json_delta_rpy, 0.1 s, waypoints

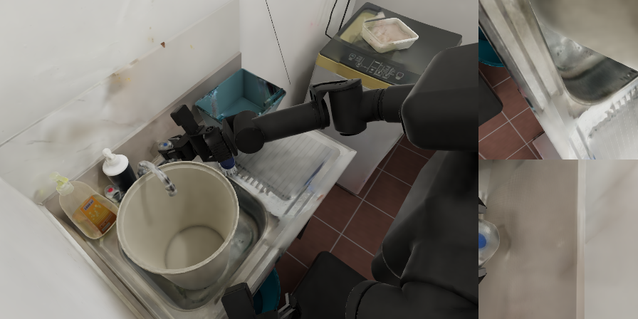R 675 79 218, 83 25 -50, 23 -97 -10, 48. L 170 250 234, 35 -57 -75, -54 -77 33, 107. Camera 142 368 933, 37 -45 -81, -78 -63 -1

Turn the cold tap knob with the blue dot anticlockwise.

{"right": {"position": {"x": -1.2, "y": 0.6, "z": -1.1}, "rotation": {"roll": -4.2, "pitch": 0.1, "yaw": 7.6}, "grip": 0.36}, "left": {"position": {"x": -0.1, "y": -0.2, "z": 0.2}, "rotation": {"roll": -0.2, "pitch": -0.1, "yaw": -0.2}}}
